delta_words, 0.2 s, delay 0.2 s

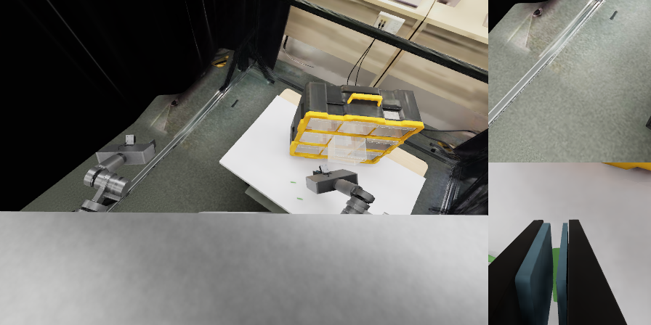R 300 802 321, -13 82 55, 98 1 22, 5. L -392 711 410, 1 67 74, 100 -2 2, 82. Base. Camera 890, 0 91 42, 100 0 0

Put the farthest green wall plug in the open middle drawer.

R right 42 up 88 near 21 tipnear 7 cw 11 tipright 1 close 4 L right 0 tipaway 0 B500500499
